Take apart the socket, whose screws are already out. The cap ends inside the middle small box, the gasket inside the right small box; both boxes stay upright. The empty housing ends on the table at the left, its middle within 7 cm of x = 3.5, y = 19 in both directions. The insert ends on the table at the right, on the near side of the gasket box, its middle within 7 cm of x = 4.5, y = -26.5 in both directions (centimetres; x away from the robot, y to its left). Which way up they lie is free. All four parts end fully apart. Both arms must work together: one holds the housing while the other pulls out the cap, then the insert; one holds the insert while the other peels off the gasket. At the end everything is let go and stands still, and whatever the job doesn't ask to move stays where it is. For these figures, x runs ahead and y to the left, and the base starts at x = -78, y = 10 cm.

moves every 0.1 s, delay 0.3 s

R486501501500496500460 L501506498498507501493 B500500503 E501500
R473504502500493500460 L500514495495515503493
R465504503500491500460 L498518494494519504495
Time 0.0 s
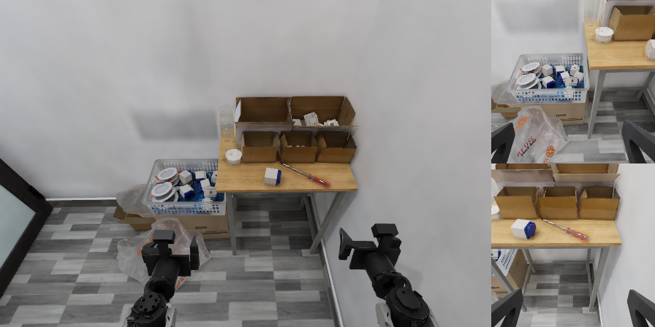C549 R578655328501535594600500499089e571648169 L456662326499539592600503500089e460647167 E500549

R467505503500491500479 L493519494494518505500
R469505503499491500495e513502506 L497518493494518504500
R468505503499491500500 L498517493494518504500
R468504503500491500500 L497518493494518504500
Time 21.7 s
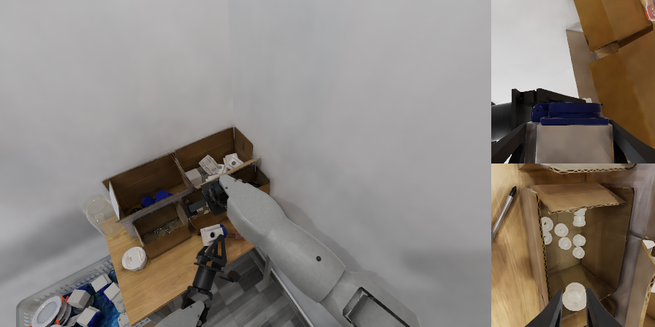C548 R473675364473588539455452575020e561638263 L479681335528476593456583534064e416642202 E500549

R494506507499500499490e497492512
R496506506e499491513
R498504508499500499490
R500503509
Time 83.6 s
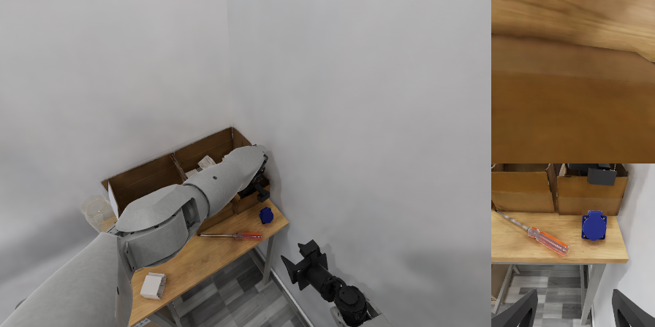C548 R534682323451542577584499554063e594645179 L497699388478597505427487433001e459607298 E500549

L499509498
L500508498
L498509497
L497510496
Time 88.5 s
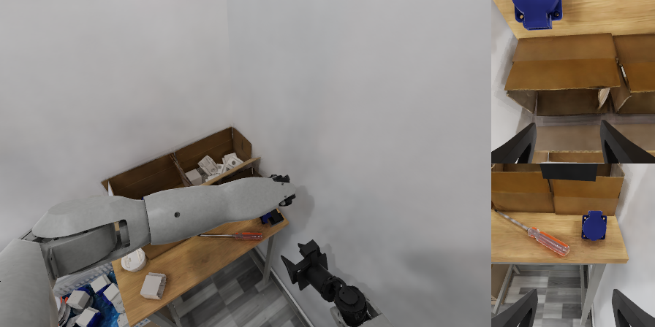C548 R534682323451542577584499554063e594645179 L509670367473581553411500455053e427603293 E500549

L499497494504501501500
L500497494503501501500e497506495
L500497497e499506495
L499501497
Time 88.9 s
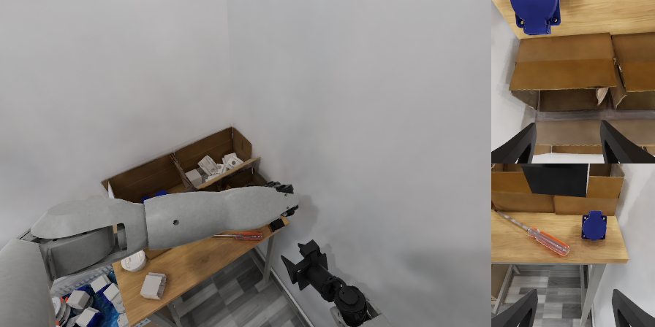C548 R534682323451542577584499554063e594645179 L510669363473577558410501457053e426604292 E500549

hold
hold
hold
hold
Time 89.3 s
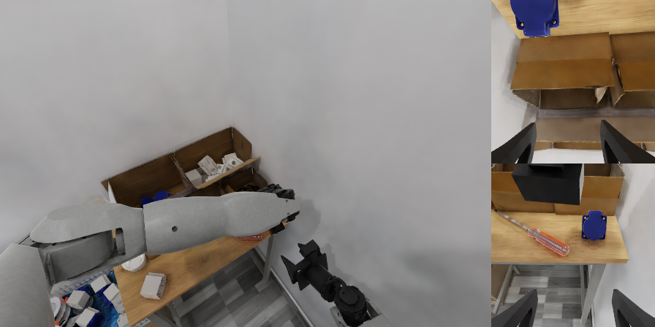C548 R534682323451542577584499554063e594645179 L510669362473576560409501458053e426605291 E500549

hold
hold
hold
hold
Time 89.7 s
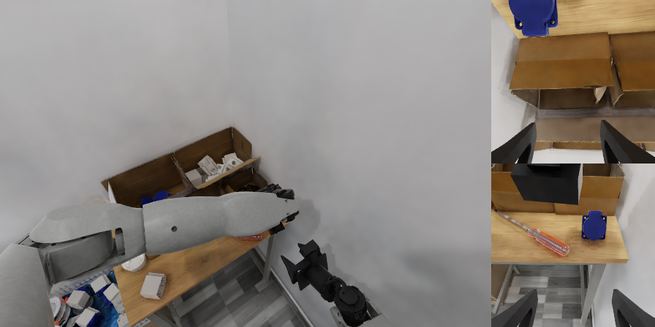C548 R534682323451542577584499554063e594645179 L509669362473576559409501458053e426605291 E500549

hold
hold
hold
hold
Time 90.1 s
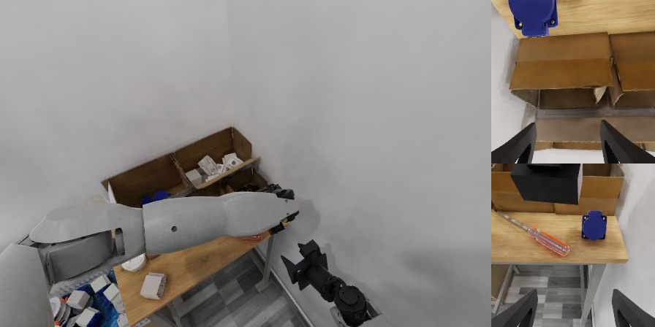C548 R534682323451542577584499554063e594645179 L509669362473576559409501458053e426605291 E500549

hold
hold
hold
hold
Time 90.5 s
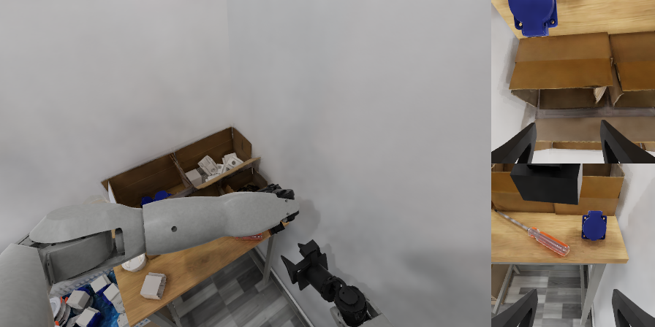C548 R534682323451542577584499554063e594645179 L509669362473576559409501458053e426605291 E500549

done
